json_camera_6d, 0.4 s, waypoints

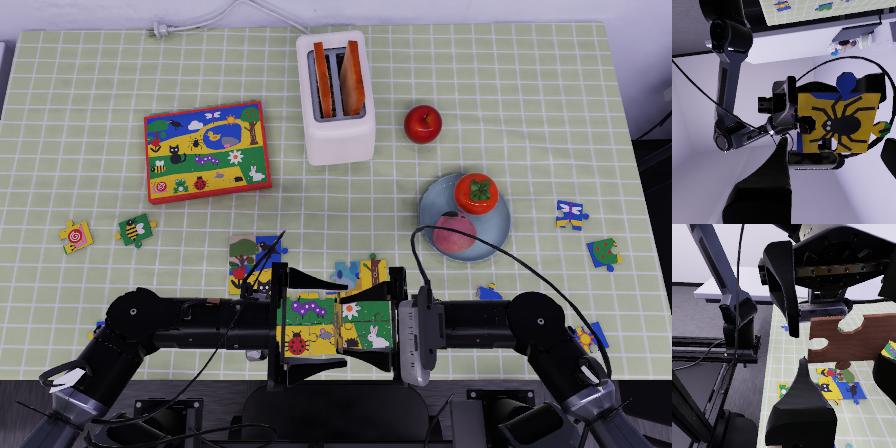R 13 131 568, -96 6 28, -2 -99 17, 56. L 0 120 524, 99 4 15, 2 -99 13, 79. Camera 848, 0 -25 -97
{"right": {"position": [0.013, 0.131, 0.568], "rotation": [-0.291, -0.159, -0.943, -0.016, -0.985, 0.171], "gripper": 0.056}, "left": {"position": [0.000, 0.120, 0.524], "rotation": [-0.150, 0.122, 0.981, 0.021, -0.992, 0.127], "gripper": 0.079}}

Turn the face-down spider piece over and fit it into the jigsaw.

{"right": {"position": [0.013, 0.130, 0.568], "rotation": [-0.292, -0.158, -0.943, -0.012, -0.986, 0.169], "gripper": 0.050}, "left": {"position": [-0.003, 0.124, 0.524], "rotation": [-0.144, 0.126, 0.981, 0.022, -0.991, 0.130], "gripper": 0.080}}
